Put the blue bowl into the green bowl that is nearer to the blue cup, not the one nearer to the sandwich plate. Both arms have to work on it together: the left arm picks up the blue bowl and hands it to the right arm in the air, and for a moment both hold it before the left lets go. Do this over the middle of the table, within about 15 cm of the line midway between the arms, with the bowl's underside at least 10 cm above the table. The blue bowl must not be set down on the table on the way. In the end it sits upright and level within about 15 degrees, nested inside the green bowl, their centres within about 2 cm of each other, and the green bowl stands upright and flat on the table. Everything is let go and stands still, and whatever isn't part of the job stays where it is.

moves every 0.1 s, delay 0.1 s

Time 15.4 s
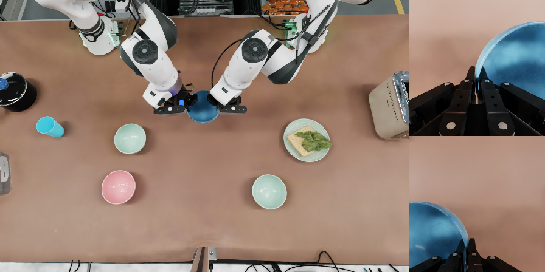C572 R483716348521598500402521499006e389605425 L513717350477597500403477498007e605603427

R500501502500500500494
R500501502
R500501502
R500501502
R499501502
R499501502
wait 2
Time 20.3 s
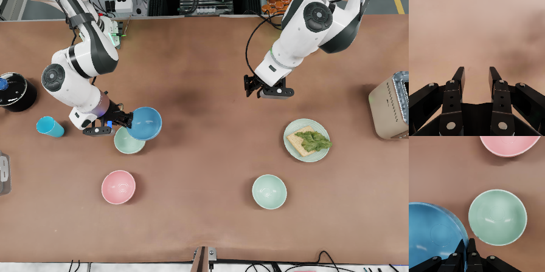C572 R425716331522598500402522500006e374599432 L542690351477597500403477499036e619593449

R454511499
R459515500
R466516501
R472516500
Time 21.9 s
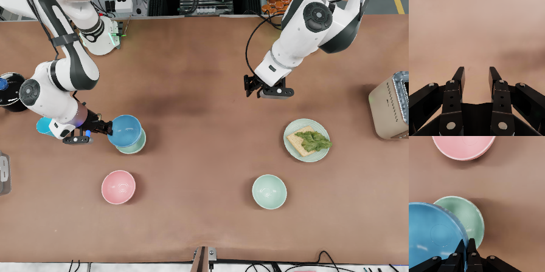C572 R405727328521598501402521500006e370601427 L542691351477597500403477499036e619593449

R497506501
R497506501
R497506501
R498504501
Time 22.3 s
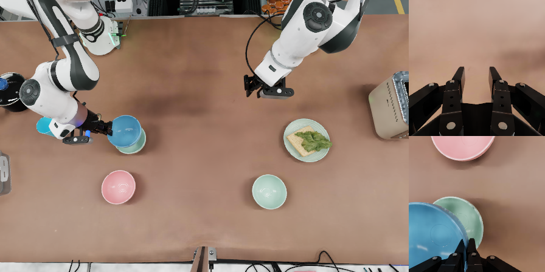C572 R405728328521598501402521499006e370601427 L542691351477597500403477499036e619593449

R500502501
hold
hold
hold
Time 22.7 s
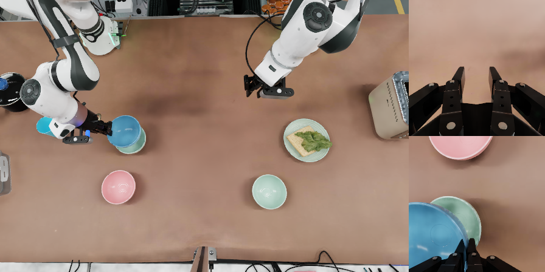C572 R404729328521598500402521499006e370601427 L542691351477597500403477499036e619593449

hold
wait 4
R499510499501500501494
R499519498
R499519498
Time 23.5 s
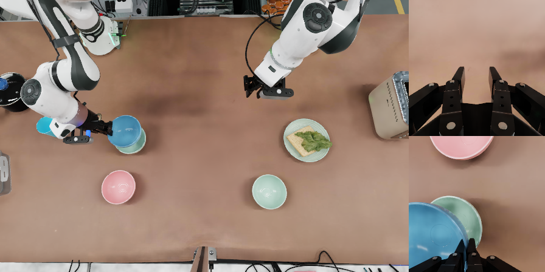C572 R404730328521598500402521499006e370601427 L542691351477597500403477499036e619593449

R498523497
R498523497
R498521497500499502494
R498517497
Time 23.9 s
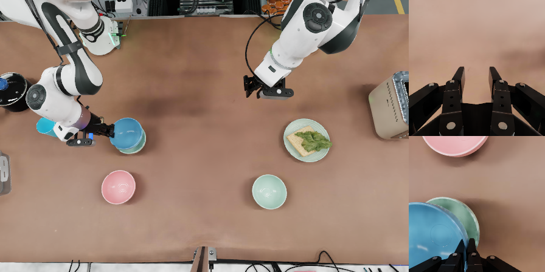C572 R404736328521598501402521500006e370603423 L542691351477597500403477499036e619593449

R499514498
R499512498
R499511498
R499511498
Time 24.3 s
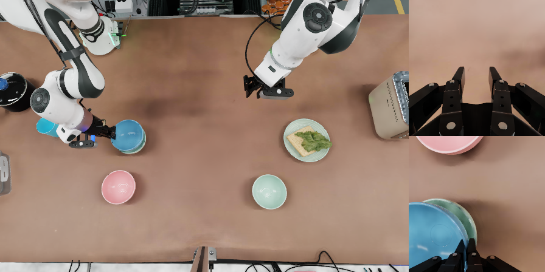C572 R404740328521598501402521500006e370604420 L542691351477597500403477499036e619593449

R499512499
R500511499
R500509499
R500506499
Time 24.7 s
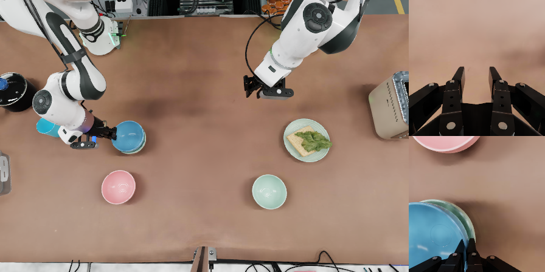C572 R404742328521598501402521500006e370605419 L542691351477597500403477499036e619593449

R500504499
R499502499
R499502499
R499502499
R499502499
